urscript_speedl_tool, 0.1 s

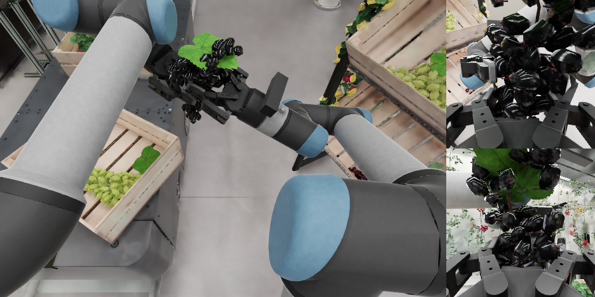R -49 329 408, -87 -39 30, 36 -7 93, 56. L -53 367 412, 80 39 -47, -50 -1 -86, 60. Camera 800, 0 82 57, 100 0 0

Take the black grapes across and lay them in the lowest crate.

speedl(in_tool([0.020, -0.001, 0.007, 0.01, 0.05, -0.06]), a=5) # right
rq_move(206) # right
speedl(in_tool([0.000, 0.000, 0.000, 0.00, 0.00, 0.00]), a=5) # left
rq_move(194) # left
